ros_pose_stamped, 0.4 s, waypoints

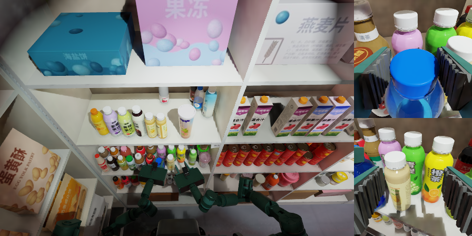R 429 -26 199, 87 34 -35, 37 -93 1, 52. L 472 112 181, 91 -20 -36, -22 -98 0, 42. Camera -43 4 1257, 62 -1 -78, -2 -100 0
right_pose: {position: {x: 0.4286, y: -0.0261, z: 0.1989}, orientation: {x: -0.806, y: -0.156, z: -0.562, w: 0.104}}
right_gripper: {position: 0.0524}
left_pose: {position: {x: 0.4723, y: 0.1119, z: 0.1807}, orientation: {x: 0.818, y: -0.090, z: 0.564, w: 0.061}}
left_gripper: {position: 0.0417}

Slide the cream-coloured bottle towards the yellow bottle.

right_pose: {position: {x: 0.4286, y: -0.0261, z: 0.1989}, orientation: {x: -0.805, y: -0.155, z: -0.562, w: 0.108}}
right_gripper: {position: 0.0513}
left_pose: {position: {x: 0.4864, y: 0.1136, z: 0.1647}, orientation: {x: 0.818, y: -0.091, z: 0.565, w: 0.061}}
left_gripper: {position: 0.0148}
